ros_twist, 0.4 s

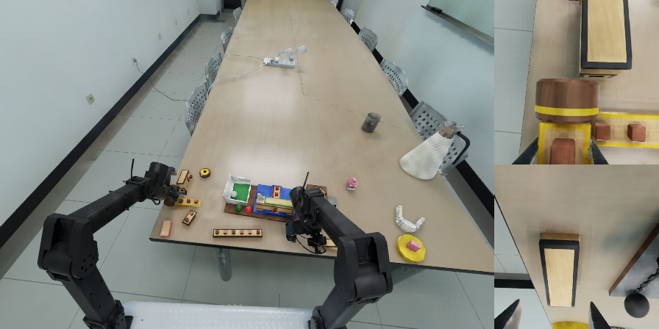R 278 -342 65, -3 -47 -88, 100 -8 0, 44. L 438 242 72, 49 0 -87, -3 -100 -2, 31. Camera -64 -69 820, 67 0 -74, 2 -100 2

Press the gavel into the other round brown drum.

right_twist: {linear: {x: 0.000, y: 0.000, z: -0.001}, angular: {x: 0.00, y: 0.00, z: -0.01}}
right_gripper: {position: 0.043}
left_twist: {linear: {x: 0.003, y: 0.000, z: -0.009}, angular: {x: 0.00, y: 0.00, z: 0.00}}
left_gripper: {position: 0.000}
